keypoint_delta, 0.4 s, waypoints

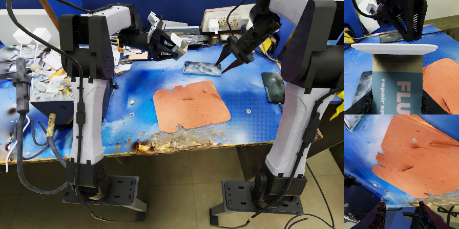R 158 432 460, -59 80 -8, 58 35 -74, 34. L 1 408 518, 96 22 -18, -20 9 -98, 37. Camera 562, -2 85 53, 100 3 0

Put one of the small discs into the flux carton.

R544539439572550444615521474 L500500500501500505499500496
